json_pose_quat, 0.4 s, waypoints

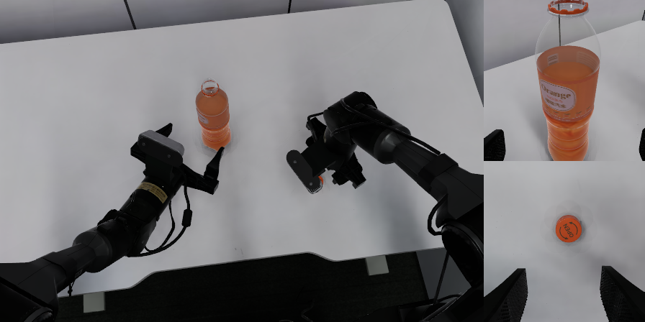R 306 -181 104, -1 -2 -100, 90 44 -1, 53. L 364 67 159, 77 -51 -37, -56 -83 -1, 99. Camera 24 22 953, 35 -4 -94, -13 -99 0
{"right": {"position": [0.306, -0.181, 0.104], "rotation": [0.001, 0.527, 0.850, -0.009], "gripper": 0.053}, "left": {"position": [0.364, 0.067, 0.159], "rotation": [0.161, 0.792, -0.242, 0.537], "gripper": 0.099}}

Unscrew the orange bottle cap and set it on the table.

{"right": {"position": [0.306, -0.179, 0.106], "rotation": [-0.003, 0.524, 0.852, -0.007], "gripper": 0.054}, "left": {"position": [0.365, 0.066, 0.162], "rotation": [0.164, 0.789, -0.240, 0.541]}}
